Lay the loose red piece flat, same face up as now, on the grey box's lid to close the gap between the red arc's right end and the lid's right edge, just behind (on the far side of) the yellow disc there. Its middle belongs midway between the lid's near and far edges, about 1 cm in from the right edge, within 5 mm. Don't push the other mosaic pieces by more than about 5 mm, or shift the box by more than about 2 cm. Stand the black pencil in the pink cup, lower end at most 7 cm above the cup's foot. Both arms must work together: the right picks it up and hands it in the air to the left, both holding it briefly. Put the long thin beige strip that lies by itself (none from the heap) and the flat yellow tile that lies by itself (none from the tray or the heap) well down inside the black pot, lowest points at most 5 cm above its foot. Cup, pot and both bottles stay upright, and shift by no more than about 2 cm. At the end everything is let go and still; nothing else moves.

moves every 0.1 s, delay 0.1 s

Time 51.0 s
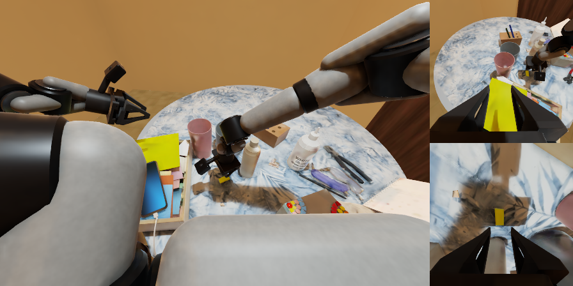C546 R508627328501600501458500591038e564517303 L446565347569558544553500415041e418497244

R498519498
R499514500
R498508501
R497505500
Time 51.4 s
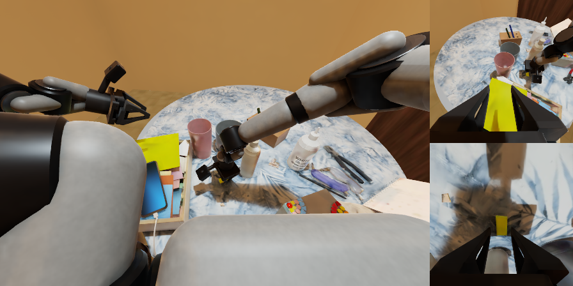C546 R508634328501600500458501591038e563523305 L446565347569558544553500415041e418497244

R498504500
R498504502
R499502501
hold
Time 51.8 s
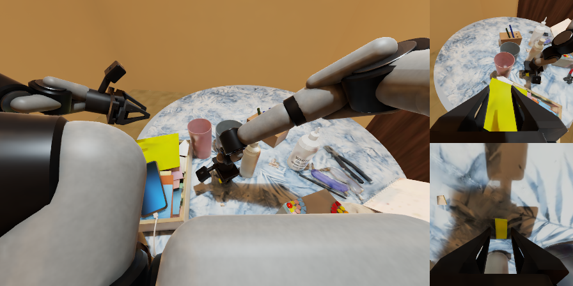C546 R508636328501600500458501591038e562524305 L446565347569558544553500415041e418497244

hold
hold
hold
hold
hold
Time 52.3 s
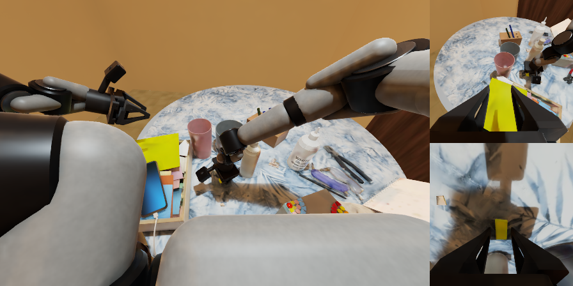C546 R507636328501600500458500591038e562524305 L446565347569558544553500415041e418497244

R500499500500500500494
R500499500500500500494
R500500501500500500488
R500499501500500500488
R500499500500500500488
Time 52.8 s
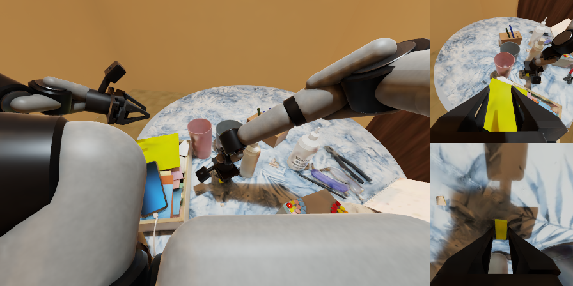C546 R507636328501600500458500591025e562524305 L446565347569558544553500415041e418497244

R500500500500500500488
R500499500500500500489
R500499500500500500489
R500500500500500500494
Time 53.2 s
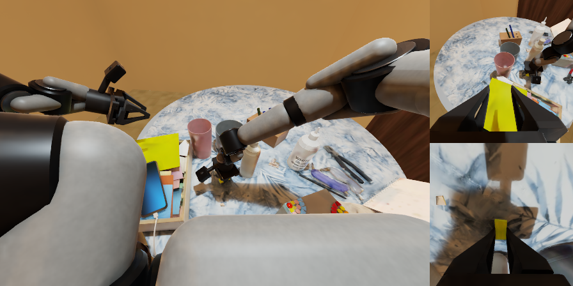C546 R507636328501600500458500591020e562524305 L446565347569558544553500415041e418497244

R500500500500500500494
R500499500500500500494
R500500500500500500504
hold
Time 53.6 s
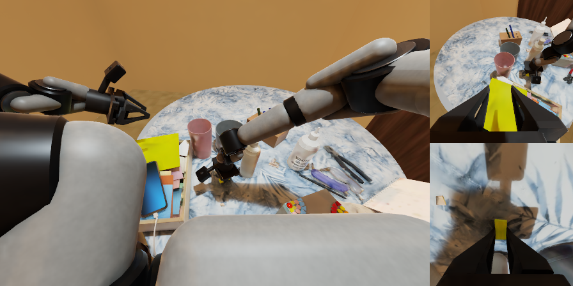C546 R507636328501600500458500591020e562523305 L446565347569558544553500415041e418497244

hold
R500491500500499500500
R500483500500497500500
R500464500500493500500
R501449503501490499500
R500438508502488500500
R501436510502487500500
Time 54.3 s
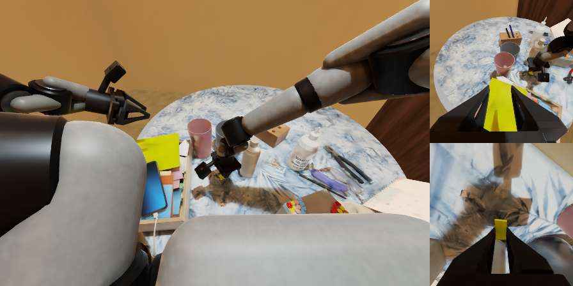C546 R507622326501600499447501585020e564513301 L446565347569558544553500415041e418497244

R505445519501488500500
R507454529501488500500
R510468544502488499500
R513477552501489499500
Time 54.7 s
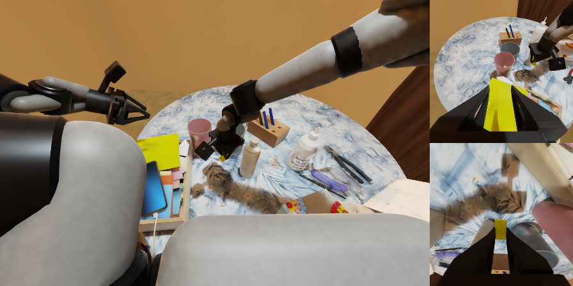C546 R508603334500600499432501573020e568501294 L446565347569558544553500415041e418497244

R512483558501489500500
R512489556499488500500
R512494553499488500500
R507494549499489500500
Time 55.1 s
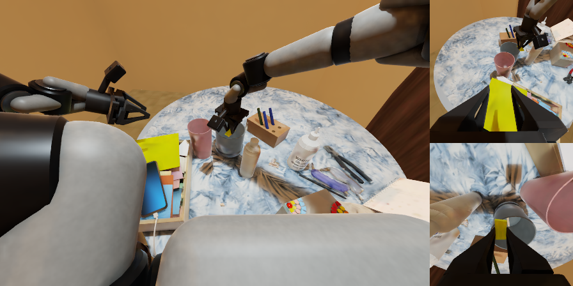C546 R514595359501600502420500560020e567505297 L446565347569558544553500415041e418497244

R504501534499491500500
R501508522499492500500
R498513507498493500500
R496514500498496500500
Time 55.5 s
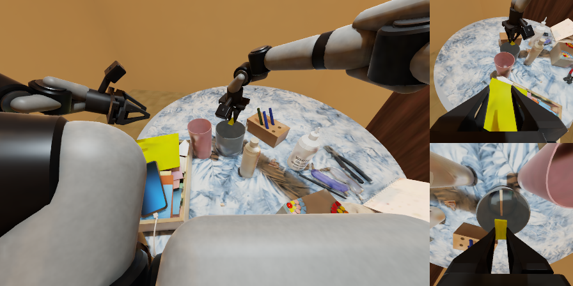C546 R517596373501600502413500550020e563514303 L446565347569558544553500415041e418497244

R497507498
R496501499
R498498501
R499497501
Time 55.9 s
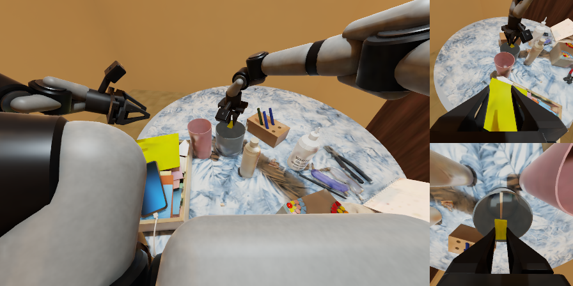C546 R516599373501600500412501548020e562516304 L446565347569558544553500415041e418497244

R498498500
R498498500
R499498500
hold
hold
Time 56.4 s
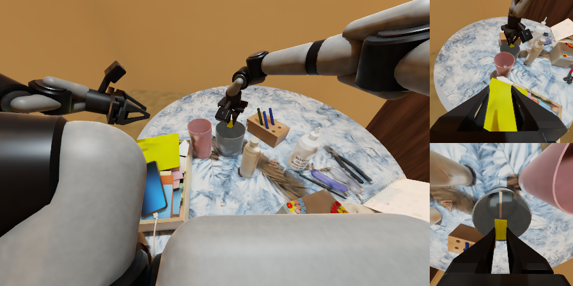C546 R516599373501600500412501548020e562517304 L446565347569558544553500415041e418497244

hold
R499508500
R499516500
R498529499
R498536499
R500540499
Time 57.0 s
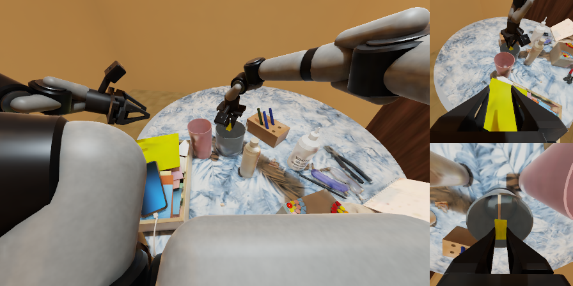C546 R515605373501600500411500546020e561520305 L446565347569558544553500415041e418497244

R501539499
R501536499
R501535499
R501528499
